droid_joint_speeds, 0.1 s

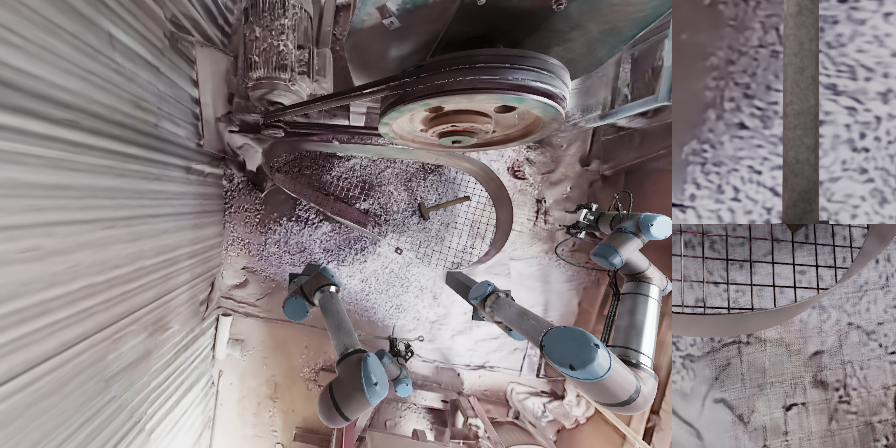R joints 52 -89 118 -119 -90 67, 435 -626 634, 0 0 -100, 97 -26 0, 54. L joints -47 -57 116 -144 -85 -49, -262 -11 410, 13 0 -99, 99 4 13, 18. Camera 452 265 1723, -9 4 -99, 7 -100 -5

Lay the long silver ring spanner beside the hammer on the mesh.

[0.00, 0.00, 0.00, 0.00, 0.00, 0.00, 0.37, 0.14, -0.59, -0.07, 0.56, -0.07, 0.03, 1.00]
